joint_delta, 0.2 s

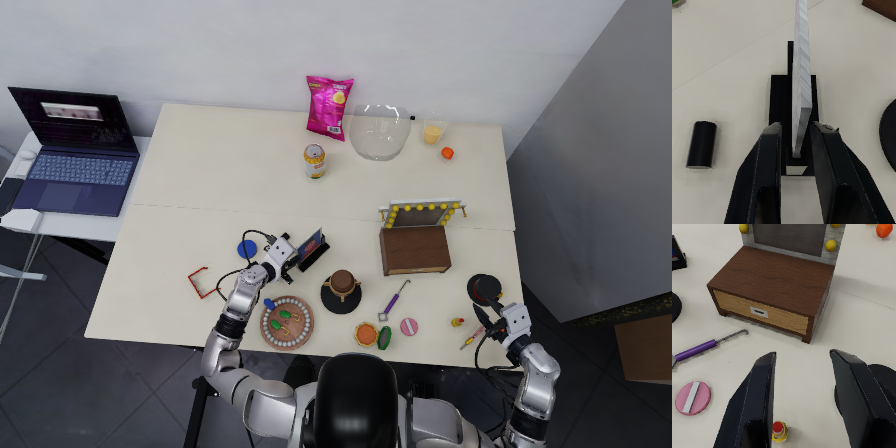R joints 21 -56 -50 -19 46 40 53, 243 -296 174, 79 45 -43, 49 -87 0, 31. L joints -28 51 -6 -8 -35 50 -31, 359 159 91, 63 -53 -56, -65 -76 -1, 16. Camera 56 42 1001, 40 2 -92, 7 -100 1

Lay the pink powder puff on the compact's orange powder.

R509461488507461428571534 L554560585430446541479502
